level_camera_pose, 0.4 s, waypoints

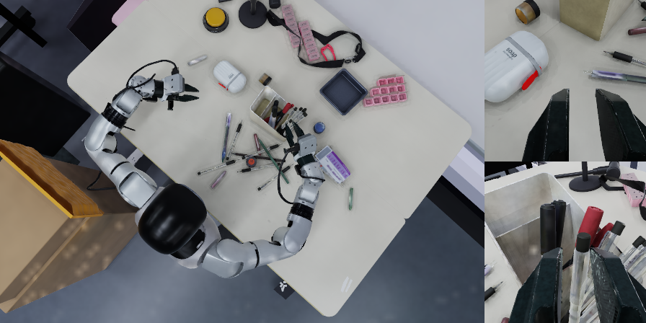R 132 1198 235, -36 18 92, 93 14 33, 17. L -149 1195 330, 86 51 0, 1 -1 -100, 16. Camera 1328, -1 99 11, 100 1 0
R533799309464518592593514533017 L463799332586551500501499400016

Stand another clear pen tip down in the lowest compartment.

R534795299463517591593513535023 L463799333586551500501499400016
